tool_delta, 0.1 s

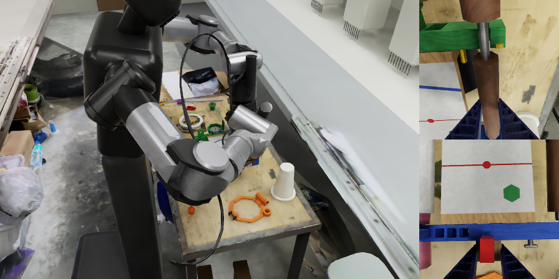R 82 814 890, -14 87 48, 96 0 29, 26. L 119 798 1025, 3 99 -14, 96 1 28, 20. Camera 905, 0 62 79, 100 0 0

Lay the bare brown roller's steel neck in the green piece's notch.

R500500500500500500474 L500500502500499500480
